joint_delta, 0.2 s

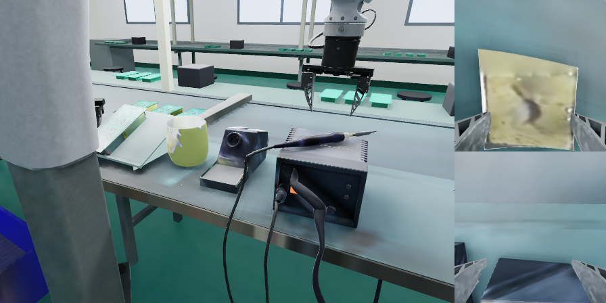R joints 42 -25 -69 -91 131 59 -20, 378 -412 139, 0 -1 -100, -1 -100 1, 81. L joints 172 21 -128 -122 -154 -3 52, 257 257 18, 5 3 -100, 52 -86 0, 68. Camera -305 -493 318, 82 41 -40, 44 -90 0

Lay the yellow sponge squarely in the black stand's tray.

R500500500500500500500501 L467471495475494517532493
